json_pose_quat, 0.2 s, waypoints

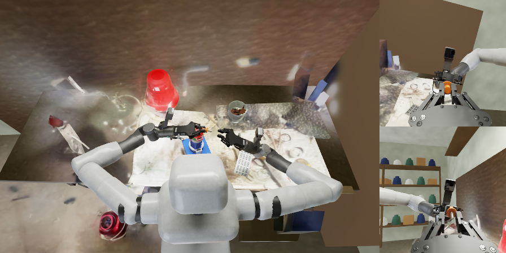R 329 -121 318, 16 85 50, 98 -18 0, 20. L 350 -45 324, -8 -98 20, -98 12 18, 11. Camera -124 25 1135, 52 -1 -86, -3 -100 -1
{"right": {"position": [0.329, -0.121, 0.318], "rotation": [0.555, -0.385, -0.319, -0.665], "gripper": 0.020}, "left": {"position": [0.350, -0.045, 0.324], "rotation": [0.616, 0.469, -0.424, 0.470], "gripper": 0.011}}

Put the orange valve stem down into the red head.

{"right": {"rotation": [0.555, -0.385, -0.318, -0.665]}, "left": {"position": [0.358, -0.040, 0.324], "rotation": [0.569, 0.510, -0.467, 0.445], "gripper": 0.000}}
